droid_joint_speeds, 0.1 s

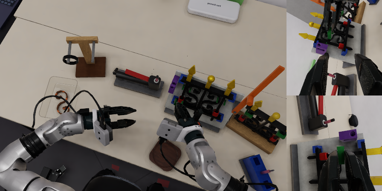R joints -70 -68 58 -39 25 42 6, 343 -49 176, 74 55 -39, 54 -13 83, 9. L joints -16 71 -20 -21 -13 -25 -20, 273 68 174, 45 -88 -12, -54 -16 -83, 36. Camera 75 -34 922, 34 12 -93, 32 -95 0

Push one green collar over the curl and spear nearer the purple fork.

[-0.06, 0.19, 0.44, 0.21, -0.64, 0.06, -0.21, 1.00, 0.00, 0.00, 0.00, 0.00, 0.00, 0.00, 0.00, 0.56]
